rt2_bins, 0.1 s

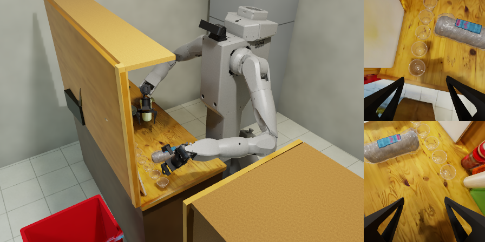R 476 -195 129, 26 47 -85, 87 -49 0, 89. L 579 245 125, 11 -52 -85, -98 -18 -1, 90. Camera 1227 1330 1292, -46 -69 -56, -83 56 0

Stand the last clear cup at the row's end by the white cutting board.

0 128 128 128 128 128 128 1 125 130 129 128 127 128 0
